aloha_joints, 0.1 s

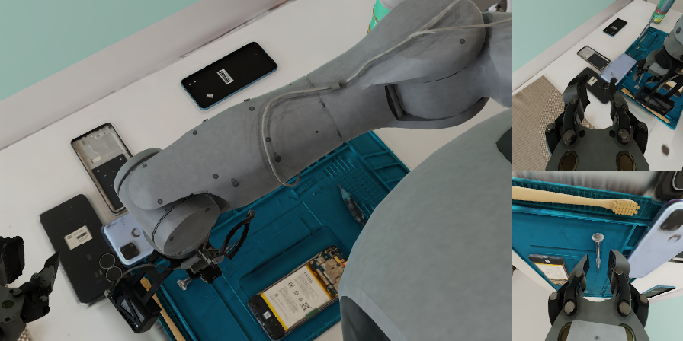R joints -15 -108 -18 -54 -20 -16 75, 322 129 29, 0 -8 -100, 99 11 -1, 34. L joints -1 -9 40 -96 32 -21 28, 399 302 159, 57 -70 -42, -77 -63 1, 34. Camera 29 236 858, 39 -28 -88, -58 -82 0
[-0.013, -0.163, 0.692, -1.676, 0.567, -0.368, 0.496, 0.28, -0.262, -1.885, -0.316, -0.935, -0.346, -0.286, 1.303, 0.28]

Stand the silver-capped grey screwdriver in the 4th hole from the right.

[-0.013, -0.163, 0.692, -1.676, 0.567, -0.368, 0.496, 0.28, -0.264, -1.882, -0.328, -0.938, -0.350, -0.282, 1.289, 0.29]
